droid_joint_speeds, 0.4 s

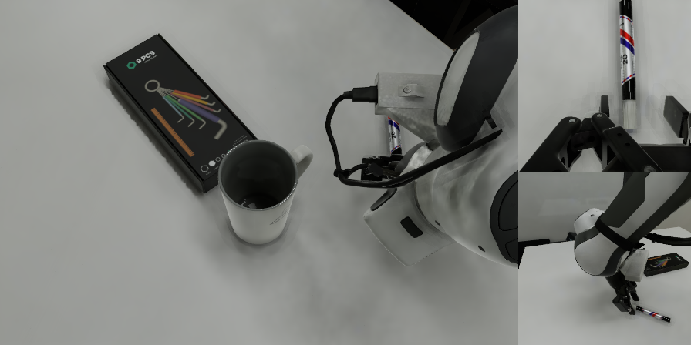R joints 24 50 2 -94 -12 113 -12, 489 189 24, -40 -37 -84, -70 72 1, 57. Camera 824 280 576, -30 -34 -89, -75 67 0

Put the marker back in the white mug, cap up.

[0.00, 0.00, 0.00, -0.01, 0.00, 0.01, 0.00, 0.95]
